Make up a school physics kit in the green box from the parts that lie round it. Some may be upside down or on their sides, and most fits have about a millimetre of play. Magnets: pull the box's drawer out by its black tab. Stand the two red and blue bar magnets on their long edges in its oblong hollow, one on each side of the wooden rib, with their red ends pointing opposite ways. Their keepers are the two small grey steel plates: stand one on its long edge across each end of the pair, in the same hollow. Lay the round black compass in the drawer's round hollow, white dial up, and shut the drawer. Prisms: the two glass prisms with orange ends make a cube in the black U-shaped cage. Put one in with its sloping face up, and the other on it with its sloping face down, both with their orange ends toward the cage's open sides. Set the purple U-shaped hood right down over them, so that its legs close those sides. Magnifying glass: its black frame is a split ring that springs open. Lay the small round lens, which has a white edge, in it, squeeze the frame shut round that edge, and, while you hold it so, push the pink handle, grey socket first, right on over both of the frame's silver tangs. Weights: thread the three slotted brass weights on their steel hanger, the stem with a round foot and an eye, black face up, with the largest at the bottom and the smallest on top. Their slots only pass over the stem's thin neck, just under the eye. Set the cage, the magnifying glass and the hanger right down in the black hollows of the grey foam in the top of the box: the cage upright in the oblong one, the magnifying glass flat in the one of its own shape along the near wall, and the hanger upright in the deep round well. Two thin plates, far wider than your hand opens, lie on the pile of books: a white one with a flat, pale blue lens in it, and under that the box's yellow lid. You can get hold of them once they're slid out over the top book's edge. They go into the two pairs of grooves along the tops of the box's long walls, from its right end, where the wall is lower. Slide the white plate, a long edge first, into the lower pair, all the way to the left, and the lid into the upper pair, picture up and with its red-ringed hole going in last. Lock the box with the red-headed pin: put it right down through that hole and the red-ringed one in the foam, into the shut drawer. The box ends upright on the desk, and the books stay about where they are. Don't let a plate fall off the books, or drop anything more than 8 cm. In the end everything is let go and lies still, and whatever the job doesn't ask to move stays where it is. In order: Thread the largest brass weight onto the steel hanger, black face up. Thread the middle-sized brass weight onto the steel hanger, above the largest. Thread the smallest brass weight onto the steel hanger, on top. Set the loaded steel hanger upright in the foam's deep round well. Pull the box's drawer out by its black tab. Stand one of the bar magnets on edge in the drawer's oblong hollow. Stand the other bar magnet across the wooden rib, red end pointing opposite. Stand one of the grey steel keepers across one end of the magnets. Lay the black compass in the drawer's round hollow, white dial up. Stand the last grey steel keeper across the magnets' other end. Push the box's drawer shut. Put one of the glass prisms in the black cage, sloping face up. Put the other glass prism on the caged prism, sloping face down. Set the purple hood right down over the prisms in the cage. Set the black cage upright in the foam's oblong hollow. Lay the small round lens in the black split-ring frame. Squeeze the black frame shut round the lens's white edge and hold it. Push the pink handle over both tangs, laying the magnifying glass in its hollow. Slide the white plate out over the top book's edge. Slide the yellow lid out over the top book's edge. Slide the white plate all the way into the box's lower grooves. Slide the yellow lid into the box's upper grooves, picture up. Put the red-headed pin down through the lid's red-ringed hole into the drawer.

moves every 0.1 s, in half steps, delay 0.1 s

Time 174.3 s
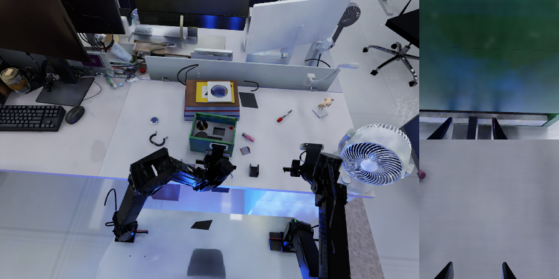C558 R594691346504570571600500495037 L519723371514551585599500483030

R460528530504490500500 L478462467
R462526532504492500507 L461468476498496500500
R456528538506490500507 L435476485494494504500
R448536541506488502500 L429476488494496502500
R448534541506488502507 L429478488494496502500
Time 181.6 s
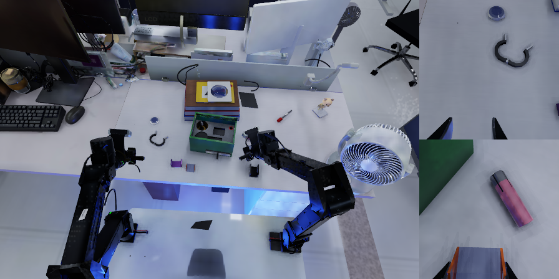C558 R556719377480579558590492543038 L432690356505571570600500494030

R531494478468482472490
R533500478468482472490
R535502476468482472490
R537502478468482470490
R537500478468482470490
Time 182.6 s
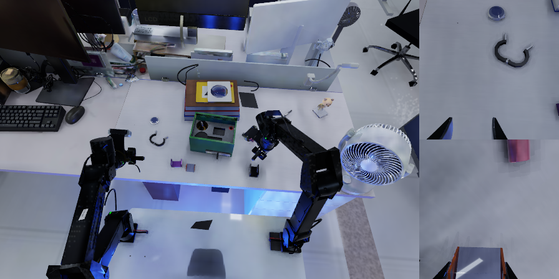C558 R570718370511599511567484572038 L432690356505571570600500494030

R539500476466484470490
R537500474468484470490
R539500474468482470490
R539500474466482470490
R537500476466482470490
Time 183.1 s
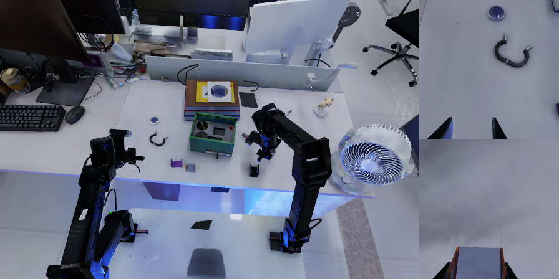C558 R577719367530595493556488582038 L432690356505571570600500494030

R537500476466482472490
R533500478471484473490
R527498483477488479490
R519500485483490485490
R515502489487492489490
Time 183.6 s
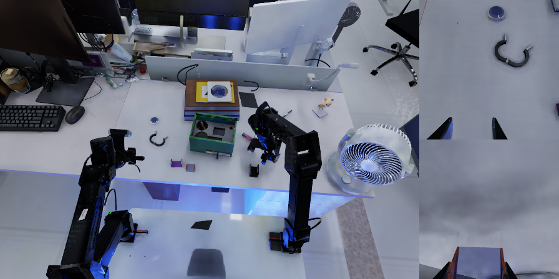C558 R584721364547586480545496589038 L432690356505571570600500494030

R513504489487492489490
R513506489487494489490
R513506489487494489490
R511502489489494491490
R510496491492496492490
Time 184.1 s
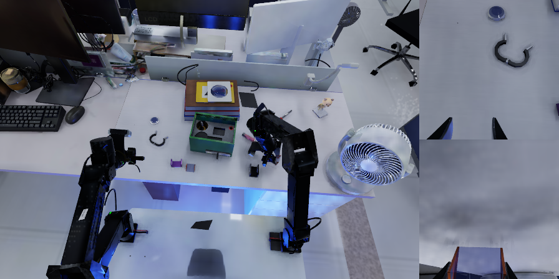C558 R585724363552582477543499590038 L432690356505571570600500494030

R508494492494496494490
R508494492494498494490
R508494492494498496490
R508492492494498496490
R506494494
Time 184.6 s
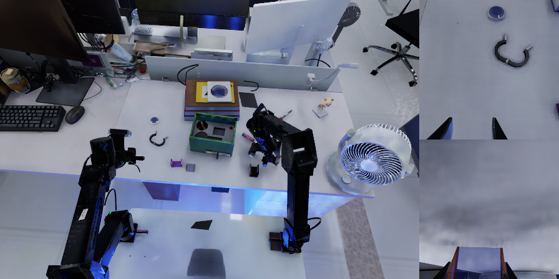C558 R586724362553581476541500591038 L432690356505571570600500494030

R504496498
hold
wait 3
R500504500
R500510500
R500514500
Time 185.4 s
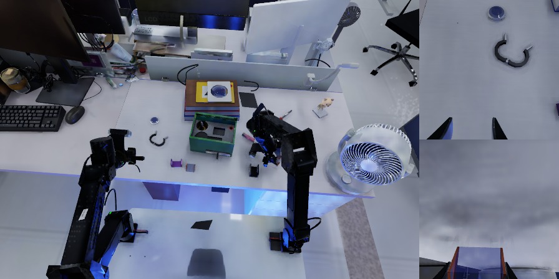C558 R586724362554580475541501591038 L432690356505571570600500494030

R500516500
R500510500
R498508502
R500500500500500500490
hold
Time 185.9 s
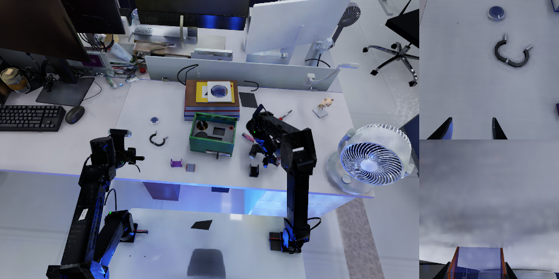C558 R586725362555580475541501591038 L432690356505571570600500494030

hold
hold
R500502500500500500517
R500500500500500500517
R500500500500500500512
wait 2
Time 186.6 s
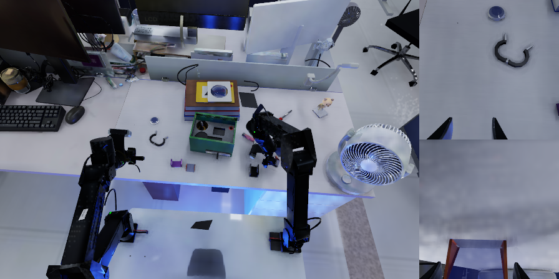C558 R587725362555579475541501591053 L432690356505571570600500494030

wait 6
R492482502504500508500
R484466507507500518500
R486470505514500531500
R492484502516500537500
R496498502518500541500
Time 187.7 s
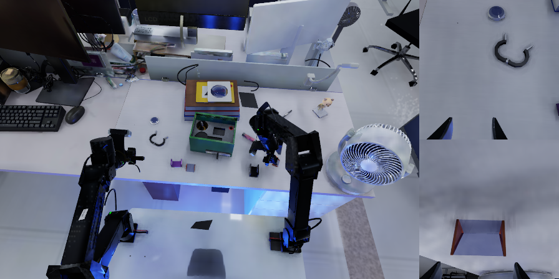C558 R586720362543588480540501591053 L432690356505571570600500494030

R492502506518498543500
R490500509520496543500
R491498511520496543500
R488498509520496545500
R489498511520498545500
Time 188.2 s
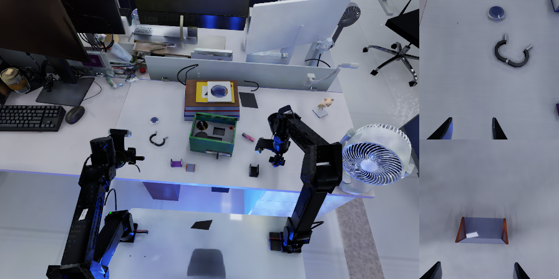C558 R586720361516598491540502592053 L432690356505571570600500494030

R489496511522496545500
R489494511522496543500
R489492511522496543500
R489492511522496543500
R489492511516496529500
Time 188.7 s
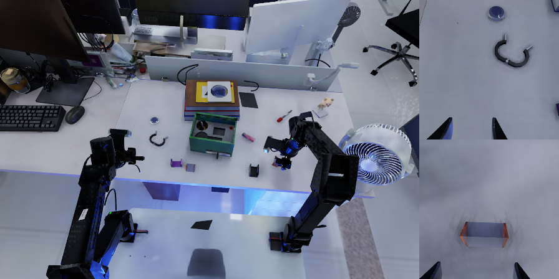C558 R586720361482598505539502592054 L432690356505571570600500494030

R489492513511496515500
R489494511506498508500
R490494509506500506500
R490494509506500506500
R490494509504500506500
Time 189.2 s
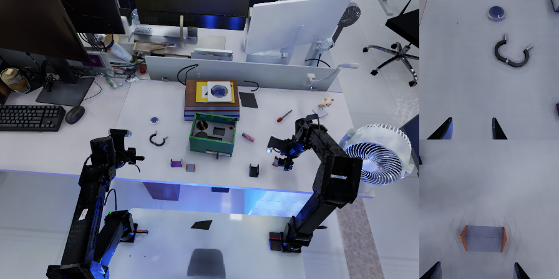C558 R585719361477597508538502592054 L432690356505571570600500494030

R494496506
R496498504
R498498504
hold
hold
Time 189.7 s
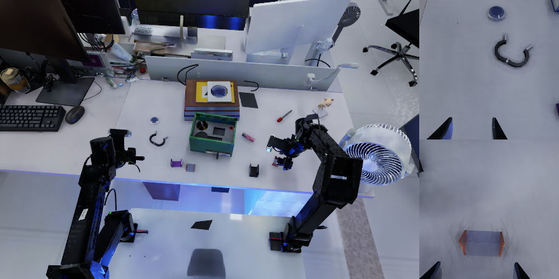C558 R585719362475596509538501592054 L432690356505571570600500494030

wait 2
R498512502
R496522502500502500500
R494524502
R494520500500504500500
R498518500
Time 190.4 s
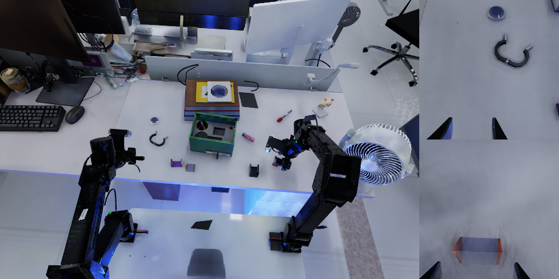C558 R584721363475596510539500592054 L432690356505571570600500494030

R498518500
R498518500
R498518500
R498514498
R500508498
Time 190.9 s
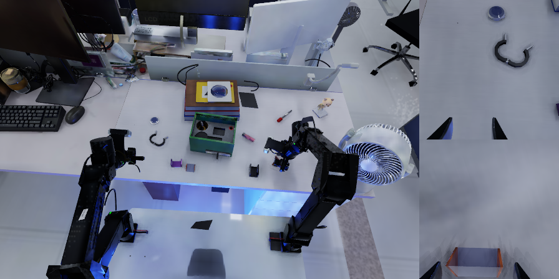C558 R583725364475596511539500592054 L432690356505571570600500494030

R500504498
R500504496
R502504498
R502504496498502500475
R502504498500502500475
R500502498500500498487
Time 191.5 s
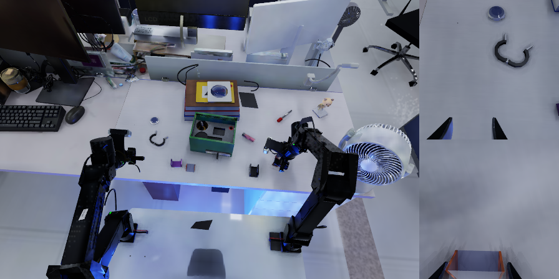C558 R583725363475596511540500592038 L432690356505571570600500494030

R500502498500500498492
R502502498500500498492
R502502500500500500492
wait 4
R490470495500496500490
R478438491500494500490
R453438484500486500490
R437458481502482500490
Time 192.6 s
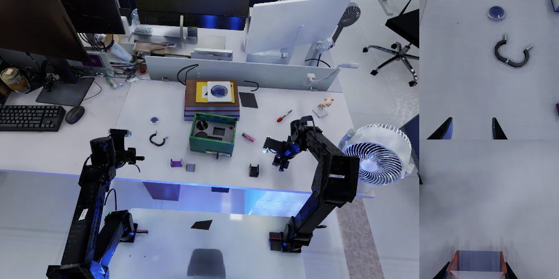C558 R579718362475596510536499593038 L432690356505571570600500494030

R429478474498480502490
R434480471498482502490
R443480473500484502490
R453482476500486502490
R463484482502488500490
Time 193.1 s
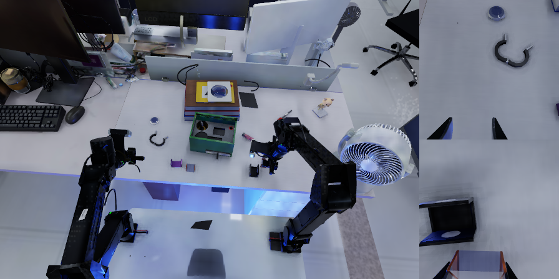C558 R565716356474596505521501598038 L432690356505571570600500494030

R471486485502492500490
R477492487500494502490
R481498489500496502490
R484500491500496502490
R484496495
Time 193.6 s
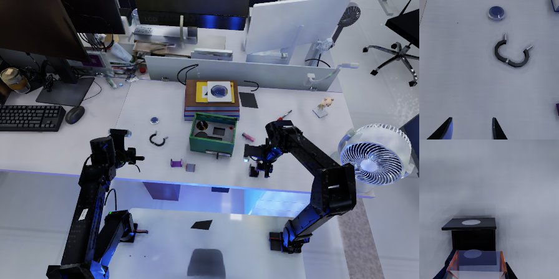C558 R559716352474596502514501599038 L432690356505571570600500494030

R486496497502496502490
R486496495
R486496495502496502490
R490494499
R494492502
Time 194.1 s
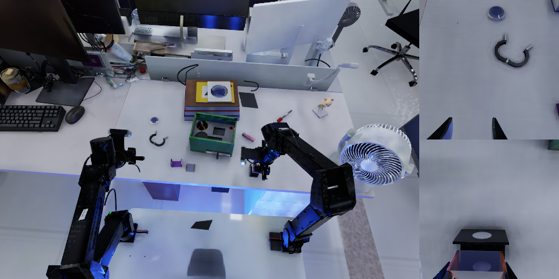C558 R556717351474596501511502599038 L432690356505571570600500494030

R496492504
R496492502
R498494502
R498494502
R498496502
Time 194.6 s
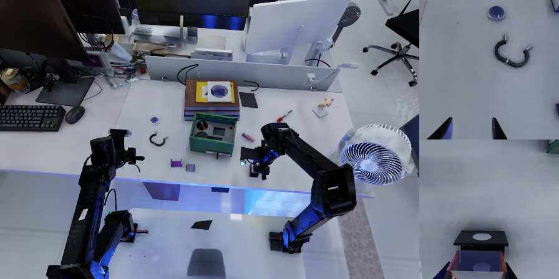C558 R556716351473596502511501599038 L432690356505571570600500494030

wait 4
R498502498
R498506500500498500490
R498506500
R500506500
R500510498
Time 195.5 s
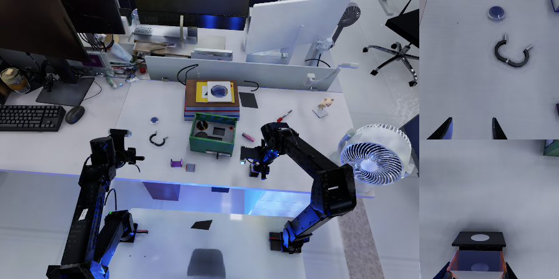C558 R556716351473596503511500599038 L432690356505571570600500494030

R500514498
R500518498
R500520500
R500518500
R500518500
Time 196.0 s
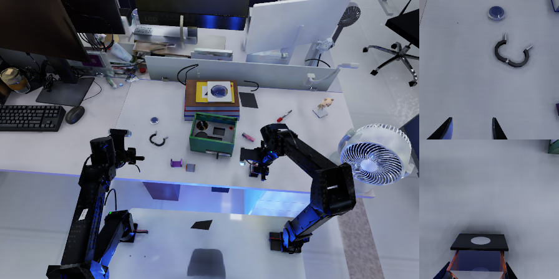C558 R556718351473596503511500599038 L432690356505571570600500494030

R500520500
R500518500
R500518500
R500520500
R500518500
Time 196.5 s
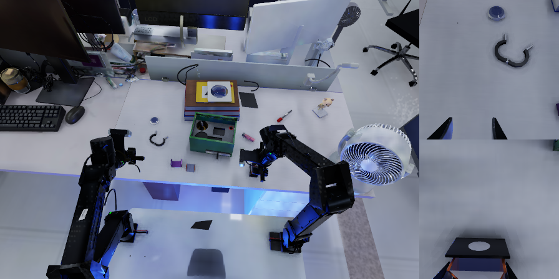C558 R556721351473596503511500599038 L432690356505571570600500494030

R500512500
R502508498
R502512498
R502516498
R500518500
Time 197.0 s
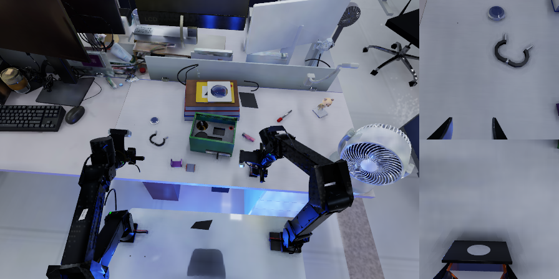C558 R556723351473596503511500599038 L432690356505571570600500494030

R500518500
R500512500
R502508498
R502506498
R502506498
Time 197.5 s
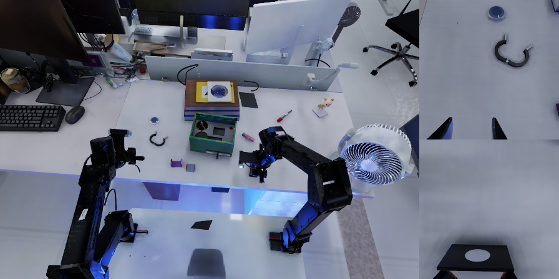C558 R555724351473596503511500599038 L432690356505571570600500494030

R500506498
R500506498
R502504498
R502504500
R500504498
hold
R500500500
hold
R500498500
hold
R500500500500500500514
R500500500500500500507
R500498500
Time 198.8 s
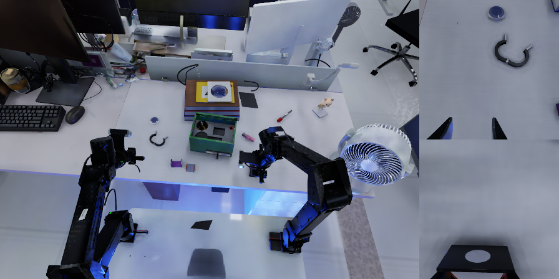C558 R555725351473596503511500599046 L432690356505571570600500494030

hold
hold
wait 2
R504468500502504502500 L524512499504500500500
R508440498504510502500 L550526497508500500500
R508444498502510502500 L540524498506498500500
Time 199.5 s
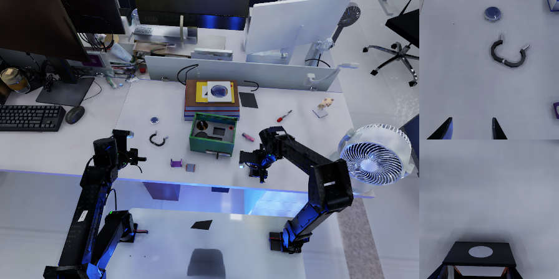C558 R556721351473596504511500599044 L435692355506570571600501491030

R516466495502518504500 L538522500510494497511
R524476493504526508500 L550526499514494497511
R522478495506526508500 L552530499512496497507
R520482499506528508500 L548526502512494497509
R522484499508530508500 L554526501514494497508
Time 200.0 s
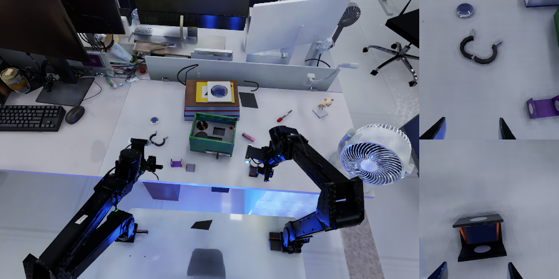C558 R561713350470595513528496596044 L450699354508564576599500490044

R522484499508528508500 L550526499514494497500
R520484501509528510500 L550526501514494497507
R522484501509530510500 L556526501514494497506
R520486501508528508500 L554524501514494495500
R520484501508528508500 L552524501516494495500
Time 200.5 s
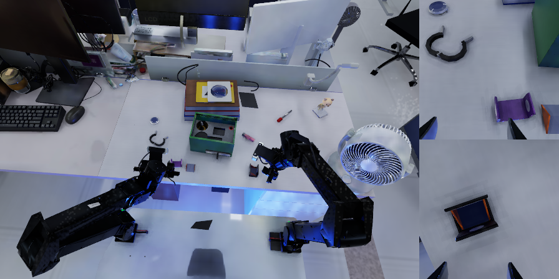C558 R566709349470592525547492588044 L463707353508559580599501489053

R524484501509530510500 L556526501516494495500
R522484501508528508500 L552524499514496495500
R522484501508528508500 L552522499516494495500
R524484501509530510500 L556524499516494495500
R524486503508528508500 L552522499514496495500
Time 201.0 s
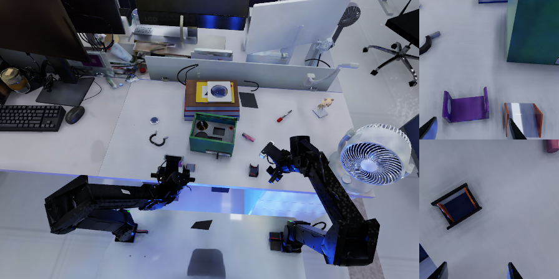C558 R571705348471589537565490575044 L478715352508551585599502489053

R526482503511532509500 L552516501516496495500
R532478500513538511500 L554520499516496495500
R536476500513542511500 L532510500510496495500
R536476500513542511500 L506498502506496498500
R538476500513542511500 L494494502504496500500
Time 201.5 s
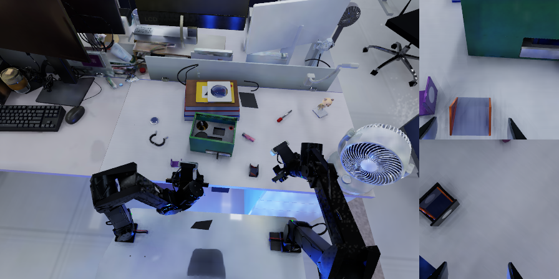C558 R578701347477583551584491554044 L490720351510544589599500489053

R540476500513542509500 L492498502
R540476500513544509500 L492498500
R542476500513544509500 L492500500
R540478502513542509500 L492502500
R534482502510536507500 L496500500
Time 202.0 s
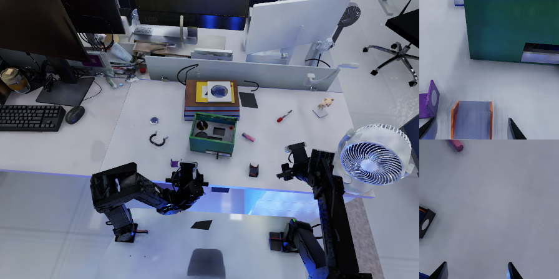C558 R587695346489577563597494523044 L489719351509543590599500490053

R530484502510530505500
R520490503506518504500
R518490503506516502500
R518490503506516502500
R520488503506518502500
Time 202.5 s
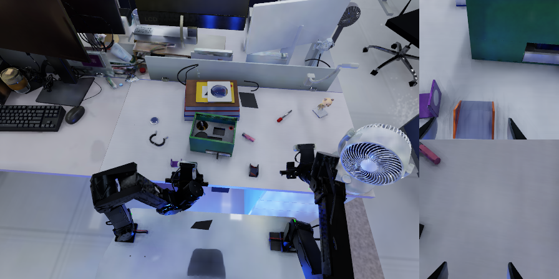C558 R591693345497573568600498507044 L489719351509543590600500490053

R520488503506520504500
R522488503508520504500
R518490505506516502500
R512494505504510500500
R508496506504506498500
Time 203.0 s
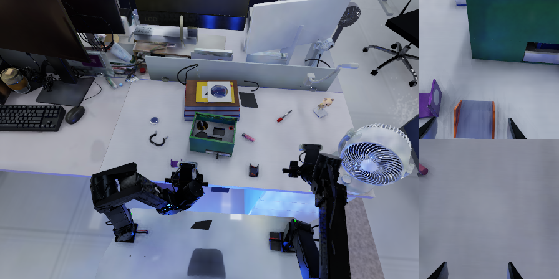C558 R594691344503571570600501496044 L489720351509543590600500490053

R508494506
R506494506
R506496506
R506496506
R502498504
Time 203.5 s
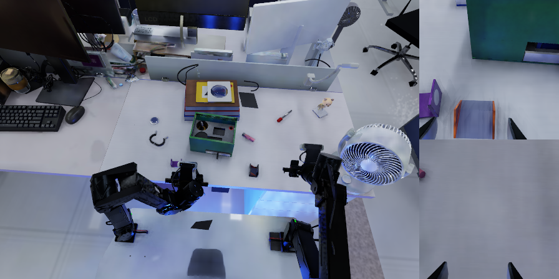C558 R595691345504570571600500494044 L489720351509543590600501490053

hold
hold
hold
L500510506
L501518512
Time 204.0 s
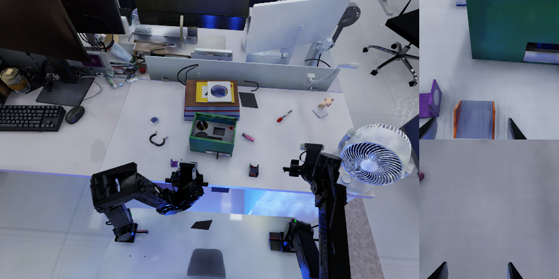C558 R595690345505570571600500494044 L489720351508543590600500490053

L501520512
L505516510
L506514508
L506514508
L506514508
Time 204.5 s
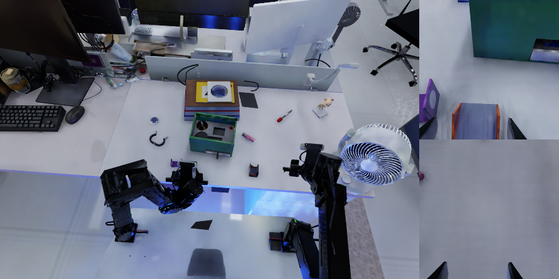C558 R595690345505570571600500494044 L488723354507543590600500492053

L506514508
L506510506
L506506502
L506502500
L506502500
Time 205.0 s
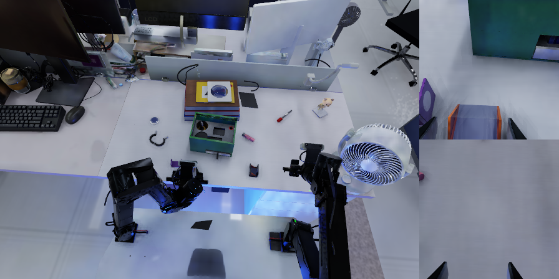C558 R595690345505570571600500494044 L488725355507543590600500492053

L506502500
L506504498498502500476
L502502500500502500476
L500502500500502500487
L500502498500502500492
